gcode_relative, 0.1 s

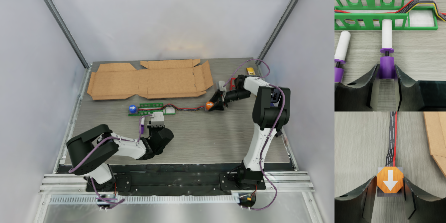R 383 -203 59, 1 90 -43, 100 -1 -2, 38. L 272 84 34, 92 2 -39, 2 -100 0, 22. Camera -112 24 853, 50 1 -87, -1 -100 -2

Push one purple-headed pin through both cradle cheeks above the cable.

T1 G91 G1 X0.0 Y0.0 Z0.0 A0.0 B0.0 C0.0 S0.0
T2 G91 G1 X1.2 Y0.1 Z0.3 A0.0 B0.0 C0.0 S0.0
